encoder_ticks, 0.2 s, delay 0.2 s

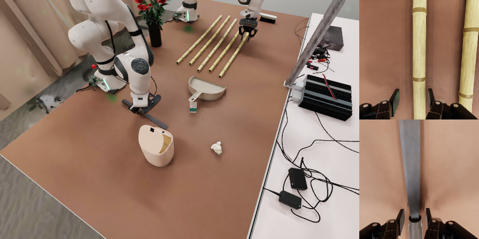R joints -8 5 -12 -157 -4 145 -11, 289 -647 25, -28 3 -96, -10 -99 0, 38. L joints -13 32 -5 -113 3 144 70, 583 341 27, -1 -3 -100, -100 -2 1, 48. Camera 817 -1084 770, -32 52 -79, 87 49 -3
1953,2109,1907,267,2000,3693,1924,38,1895,2409,1991,765,2082,3684,2842,48

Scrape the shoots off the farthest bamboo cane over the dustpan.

1953,2052,1904,264,1985,3640,1933,58,1902,2292,1981,756,2067,3571,2847,48
